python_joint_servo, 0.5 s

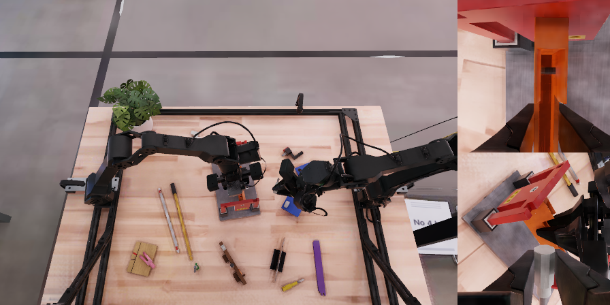R joints 7 64 37 -14 7 -61, -14 -127 167, 4 77 -64, 42 57 71, 12. L joints 9 125 97 -48 14 88, 22 -17 75, -21 -28 -94, -17 95 -25, 14. Camera -303 8 1029, 43 1 -90, 1 -100 -1
right.servo_j([0.120, 1.114, 0.649, -0.241, 0.120, -1.064])
right.gripper.move(0.012)
left.servo_j([0.157, 2.184, 1.695, -0.838, 0.241, 1.542])
left.gripper.move(0.014)

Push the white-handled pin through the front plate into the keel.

right.servo_j([0.327, 1.541, 0.607, 0.407, 0.137, -1.478])
right.gripper.move(0.000)
left.gripper.move(0.000)
